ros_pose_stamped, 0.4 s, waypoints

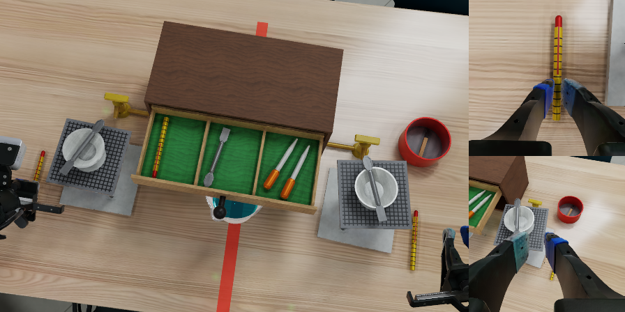R 224 -270 251, 83 23 -51, 26 -97 0, 13. L 250 335 15, 51 1 -86, -1 -100 -1, 7. Camera 66 -31 899, 31 5 -95, 16 -99 0
right_pose: {position: {x: 0.2241, y: -0.2700, z: 0.2511}, orientation: {x: -0.861, y: -0.115, z: -0.492, w: 0.066}}
right_gripper: {position: 0.0134}
left_pose: {position: {x: 0.2502, y: 0.3350, z: 0.0152}, orientation: {x: -0.965, y: 0.006, z: -0.264, w: 0.005}}
left_gripper: {position: 0.0069}

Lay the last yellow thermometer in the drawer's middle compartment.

right_gripper: {position: 0.0129}
left_pose: {position: {x: 0.2505, y: 0.3338, z: 0.0132}, orientation: {x: -0.965, y: 0.008, z: -0.262, w: 0.001}}
left_gripper: {position: 0.0219}
